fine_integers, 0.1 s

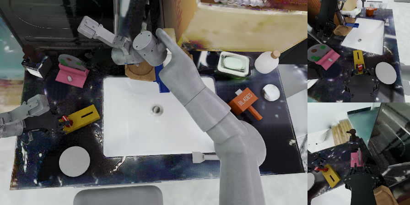R 580 88 276, 25 72 -65, 95 -32 1, 27. L 395 163 226, 26 -74 -62, -94 -34 0, 16. Camera 161 -5 1012, 34 -14 -93, -7 -99 13
58042,8821,27621,-20162,-14511,-9369,2709,39481,16259,22555,20031,-14144,9692,1555

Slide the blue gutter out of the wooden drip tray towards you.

58040,8831,27608,-20147,-14504,-9382,2840,39524,16135,22451,20066,-14137,9740,0
